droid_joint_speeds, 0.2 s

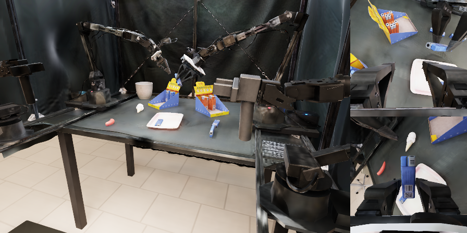R joints 0 -15 37 4 18 42, -7 -45 200, -2 75 -66, 69 -46 -55, 25. L joints 6 -12 25 7 33 -19, 56 38 230, 12 -67 -73, -95 -30 12, 46. Camera -979 -378 350, 89 33 -32, 35 -94 0

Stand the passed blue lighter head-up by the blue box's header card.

[-0.02, -0.04, -0.01, -0.11, -0.15, -0.70, 1.00, -0.16, -0.14, 0.06, -0.10, -0.25, 0.35, 0.23]
